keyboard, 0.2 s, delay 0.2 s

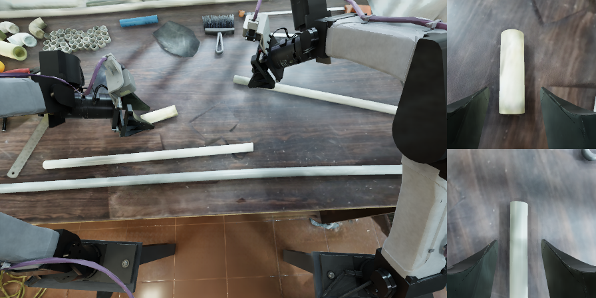R 64 503 411, -78 60 20, 25 0 97, 48. L -213 510 296, 82 50 26, 32 -3 -95, 57. Camera 540, -3 93 37, 100 3 0

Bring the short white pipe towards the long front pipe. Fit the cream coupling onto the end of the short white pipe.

R> f3 s1 L> f3 x1
